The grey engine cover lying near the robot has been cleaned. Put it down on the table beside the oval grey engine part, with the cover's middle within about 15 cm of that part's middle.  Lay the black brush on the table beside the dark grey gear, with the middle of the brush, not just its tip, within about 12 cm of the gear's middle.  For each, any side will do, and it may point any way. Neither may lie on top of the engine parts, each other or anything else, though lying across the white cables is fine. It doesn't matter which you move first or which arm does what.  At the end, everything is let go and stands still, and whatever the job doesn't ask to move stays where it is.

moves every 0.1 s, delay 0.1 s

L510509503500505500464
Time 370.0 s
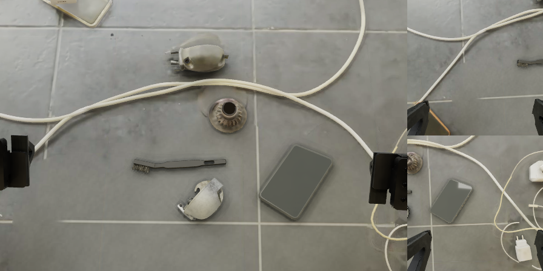C571 R576662292504588547600498495090 L431662298503589546600498497090

L521517507499510501464
L538531512499520501480
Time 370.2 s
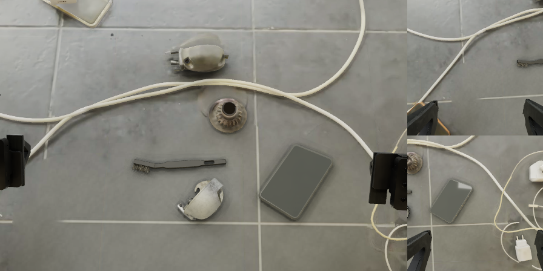C571 R576662292504588547600498495090 L432664298504589545600498494064

L548537516500526502500
L552541520501531503500
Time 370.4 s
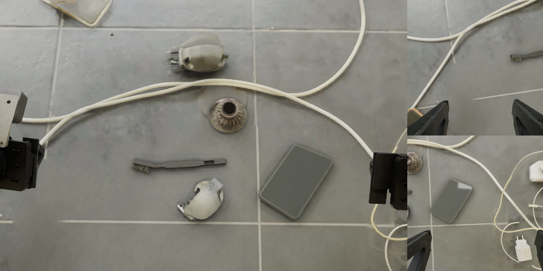C571 R576662292504588547600498495090 L439670299508590542599498484054

L554540523502534503500
L553539525503536502500
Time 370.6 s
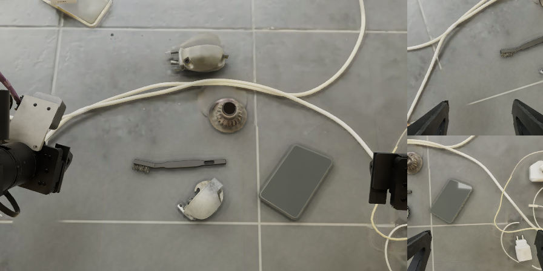C571 R576662292504588547600498495090 L447677300513591538595500468054

L553539525503537502500
L553538523504538501500
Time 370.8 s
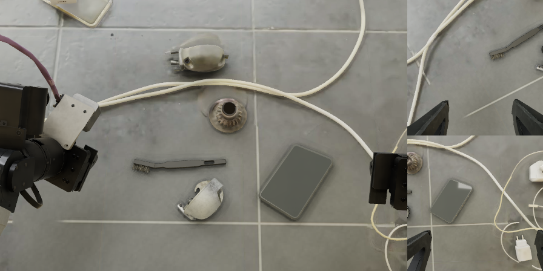C571 R576662292504588547600498495090 L455684303518592534587501451054

L554538522504539501500
L554539521504539501500
